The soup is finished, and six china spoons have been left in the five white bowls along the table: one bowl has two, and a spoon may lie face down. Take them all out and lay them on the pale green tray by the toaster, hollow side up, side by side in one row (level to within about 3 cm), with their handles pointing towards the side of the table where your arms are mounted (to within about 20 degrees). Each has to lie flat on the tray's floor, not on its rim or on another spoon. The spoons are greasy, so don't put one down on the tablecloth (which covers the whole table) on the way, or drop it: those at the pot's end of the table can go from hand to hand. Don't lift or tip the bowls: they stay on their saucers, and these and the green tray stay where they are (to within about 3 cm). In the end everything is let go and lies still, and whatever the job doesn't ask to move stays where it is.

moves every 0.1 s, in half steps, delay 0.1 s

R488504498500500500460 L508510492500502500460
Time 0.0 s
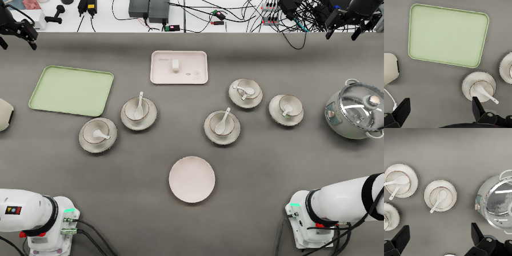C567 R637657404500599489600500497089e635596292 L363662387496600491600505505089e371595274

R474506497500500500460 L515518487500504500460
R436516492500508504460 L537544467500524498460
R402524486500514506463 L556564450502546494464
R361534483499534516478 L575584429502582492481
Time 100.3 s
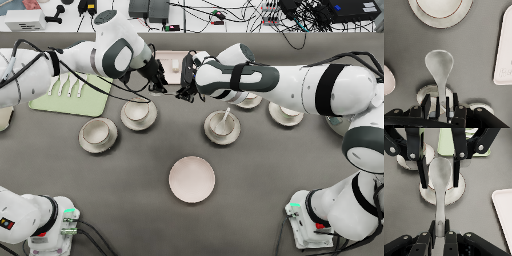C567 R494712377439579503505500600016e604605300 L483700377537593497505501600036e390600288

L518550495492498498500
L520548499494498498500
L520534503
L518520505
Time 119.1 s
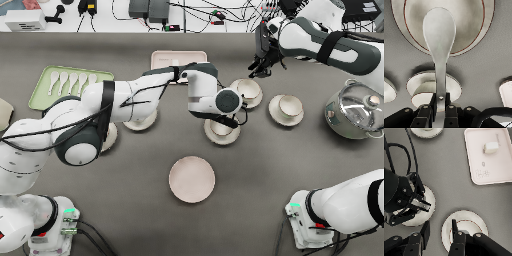C567 R567692393462592501504500600036e631594283 L554724381524585548408505538016e429643309

L290496500457412470490
L280526493453400464490
L278536487453392464490
L280534485455388464490
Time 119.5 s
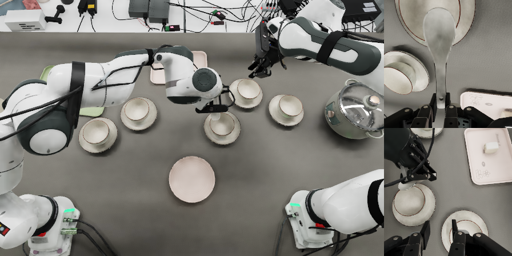C567 R567692393462592501504500600036e631594283 L531720387520589541403524495016e415628311

L282528486457384466490
L284522486459382468490
L286520488461382472490
L288520490463380475490
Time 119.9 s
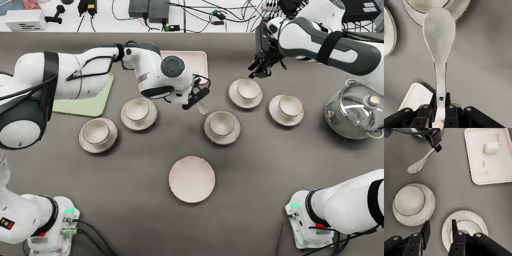C567 R567692393462592501504501600036e631594283 L504726390516593532427534440015e403618310

L290520490465378477490
L292520488465376477490
L296520488467376479490
L298520488469376481490
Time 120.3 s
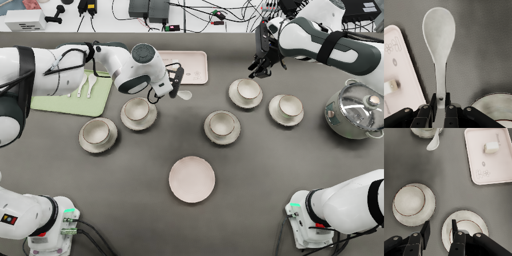C567 R567692393462592501504501600036e631594283 L477730394512596524478526406015e394611307

L300520488471374485490
L302520488470374487490
L304520486472372489490
L306520484472372491490
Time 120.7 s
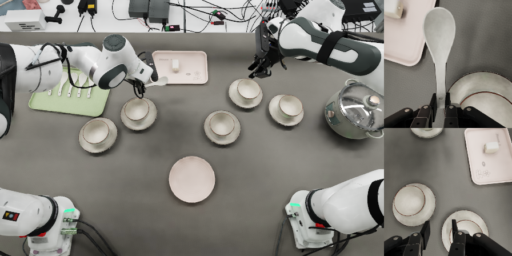C567 R567692393462592501504501600036e631594283 L449734399508598516539512409015e387608305

L308518485472372495490
L313518483474372497490
L317518483476380499490
L320518485478386499490
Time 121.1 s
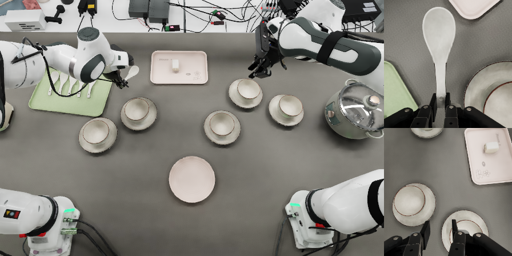C567 R567692393462592501504501600036e631594283 L421738403502600509585503447015e382608305

L337540484482410499490
L354560486486430497490
L401586482488454498490
L439604480490470496490
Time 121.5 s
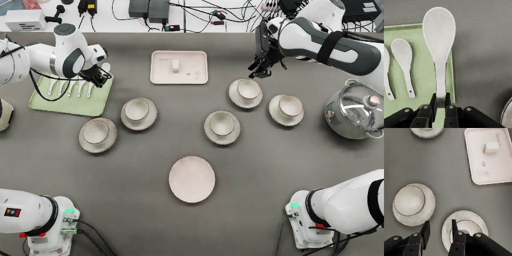C567 R567692393462592501504501600036e631594283 L396743405498600503599502485015e378609308

L477598479494482496490
L497584482496486494490
L501558482496488496490
L499536484496488496490
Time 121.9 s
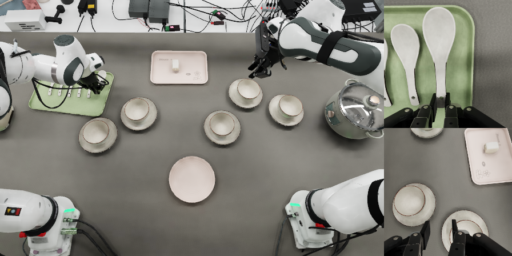C567 R567692393462592501504501600036e631594283 L391757404498600501600502490015e377614315

L499516486496488496490
L496504488498488496490
L497500486498488498490
L497500484496488498490
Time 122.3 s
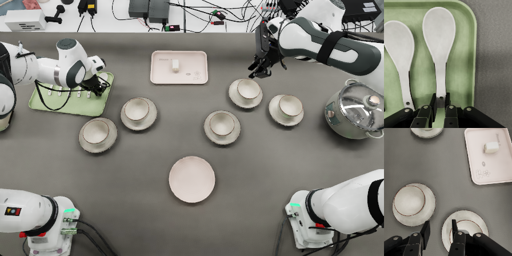C567 R567692393462592501504501600036e631594283 L391760404499600501600501491015e377616317

L497500482496488498490
L497500482496488498490
L497500482496488498490
L495500482496490498490
L495500482496490498490
L495500482496490498490
L495500482496490498490
L495502482496490498490
L497502482496490498490
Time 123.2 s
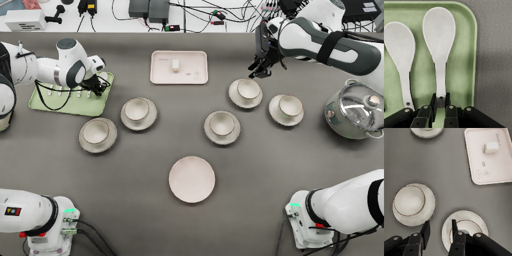C567 R567692393462592501504501600036e631594283 L391760405499600501600501492015e377616317

L497500482496492498490
L497500482496494498490
L497500482496494498490
L497500482496496498490
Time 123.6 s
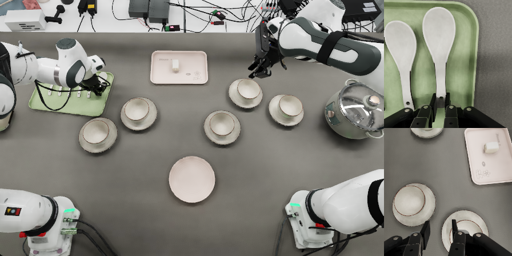C567 R567692393462592501504501600036e631594283 L391760405499600501600501494015e377616317

L497500482496496498490
L497500482496496498490
L495500482496496498490
L495500482496496498490
L497500484
L497500484
L497500484
L497500484
L497502484
L497504486
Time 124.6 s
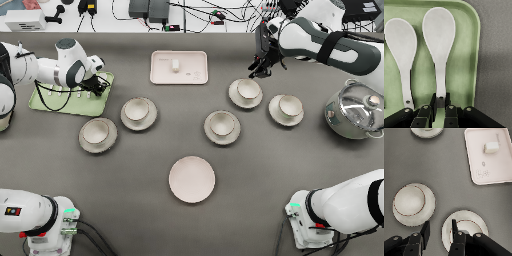C567 R567692393462592501504501600036e631594283 L391760404500600501600500495015e377616317

L498502488
L498500490
L500500492
L500500492
L500500492500498498521
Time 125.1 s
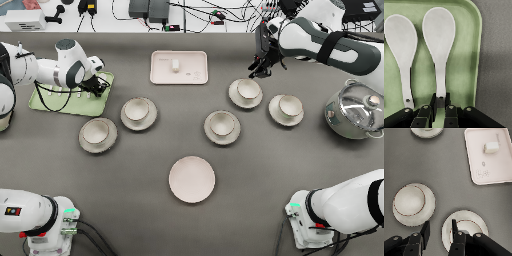C567 R567692393462592501504501600036e631594283 L391761403500600500600500495015e377616317

L500500492500498498521
L498500492500498500521
L498500492500500500512
L498500492
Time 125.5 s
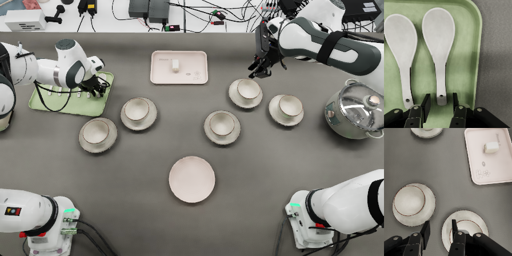C567 R567692393462592501504501600036e631594283 L391761403500600500600500495036e377616317

L498500492
L498500492
L498500492
L498498494
L500498496
L500496498
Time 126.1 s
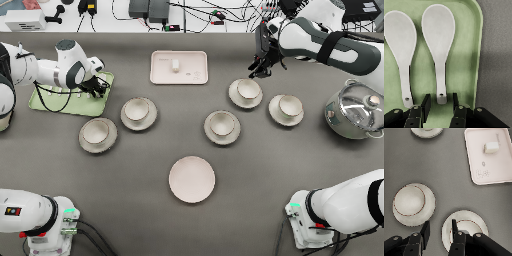C567 R567692393462592501504501600036e631594283 L391761402500600499600500495036e377616317

L500484500
L500470500
L498434500
L496400498
L480362493
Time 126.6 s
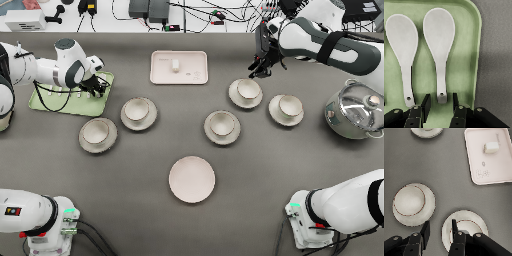C567 R567692393462592501504501600036e631594283 L391759403500600500600500495036e377615315

L468336489
L445330482
L425334477
L415358475
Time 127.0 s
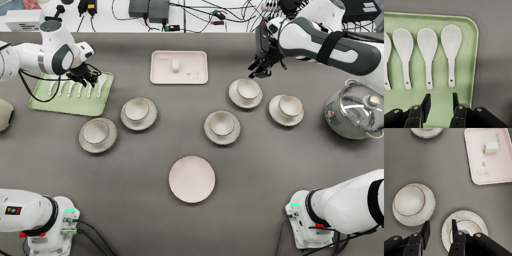C567 R567692393462592501504500600036e631594283 L386737404499600500600501497036e375607305

L411380475
L425408477
L439426482
L460450486
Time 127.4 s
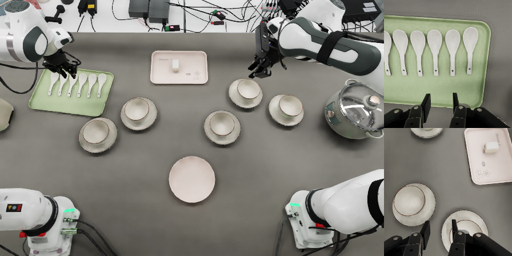C567 R567692393462592501504500600036e631594283 L372719402499600501600501497036e372601294

L474464489
L488478494
L496486496
L500488496
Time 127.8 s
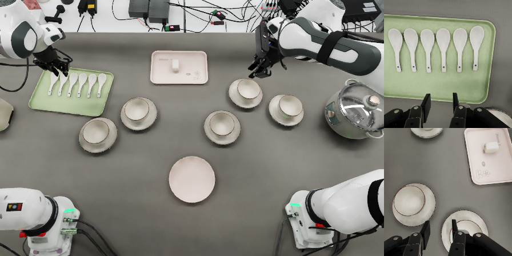C567 R567692393462592501504500600036e631594283 L368715400499600500600501497036e371599291

L500488498
L500488498
L502488498
L502488498
L500488498
L500488498
L502488498
L500488498
L500488498
L500488498
L500488498
L500488498
L500490498
L500490500
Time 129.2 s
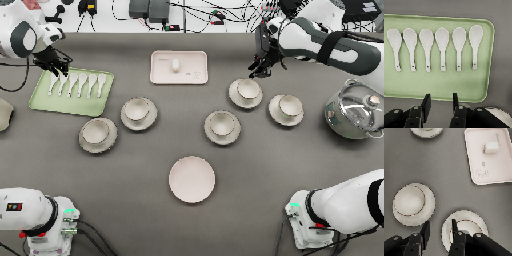C567 R567692393462592501504500600036e631594283 L368714400499600500600501496036e371599290

L500494502
hold
hold
hold
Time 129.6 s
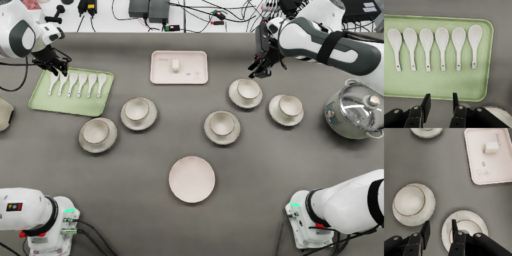C567 R567692393462592501504500600036e631594283 L368713400500600500600500495036e371599290

hold
hold
hold
hold
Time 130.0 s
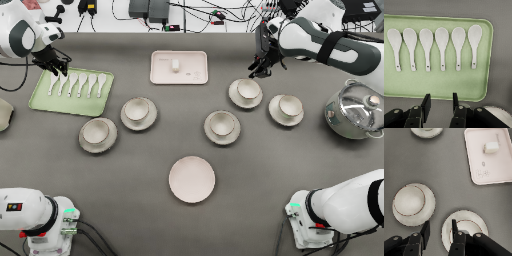C567 R567692393462592501504500600036e631594283 L368713400500600500600500495036e371599290

hold
hold
hold
hold
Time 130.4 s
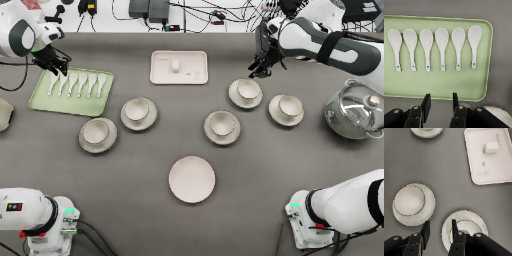C567 R567692393462592501504500600036e631594283 L368713400500600500600500495036e371599290

hold
hold
hold
hold
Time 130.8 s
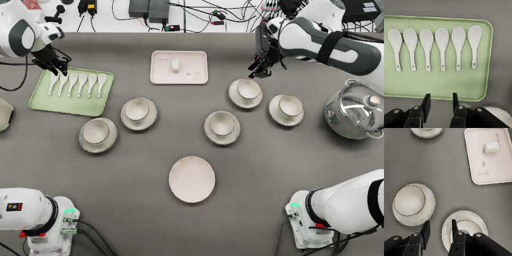C567 R567692393462592501504500600036e631594283 L368713400500600500600500495036e371599290

done
